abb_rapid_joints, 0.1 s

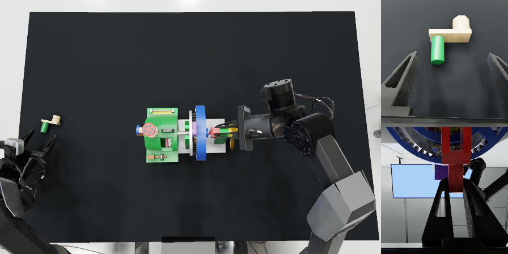R joints 23 110 -128 60 42 117, 405 -69 203, -2 83 -55, -100 -3 -1, 14. L joints 38 114 -34 -77 -51 7, 408 491 34, 86 -20 -47, -23 -97 -1, 72. Camera 325 3 853, 14 0 -99, 0 -100 0
T_ROB_R: MoveAbsJ [23.1,110.4,-127.8,60.0,42.1,117.1], vmax, fine, tool0;
T_ROB_R: g_MoveTo 13.8;
T_ROB_L: MoveAbsJ [38.5,113.6,-34.1,-77.4,-50.6,6.7], vmax, fine, tool0;
T_ROB_L: g_MoveTo 72.0;

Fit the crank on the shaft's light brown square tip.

T_ROB_R: MoveAbsJ [22.4,112.0,-129.5,60.3,43.3,117.6], vmax, fine, tool0;
T_ROB_R: g_MoveTo 0.0;
T_ROB_L: g_MoveTo 72.3;
